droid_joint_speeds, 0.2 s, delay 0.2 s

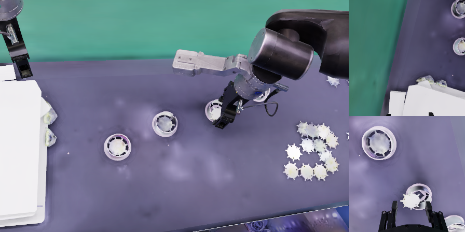R joints 95 33 -119 -99 93 63 -3, 366 -124 55, 0 0 -100, 91 -43 0, 52. L joints -118 40 135 -84 -47 42 -58, 460 271 170, 0 0 -100, -97 -26 0, 68. Camera 150 191 740, 28 -28 -92, -16 -96 24

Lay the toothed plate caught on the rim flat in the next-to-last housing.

[-0.10, -0.02, -0.07, 0.07, -0.11, -0.10, 0.02, 0.24, 0.00, 0.00, 0.00, 0.00, 0.00, 0.00, 0.00, 0.00]
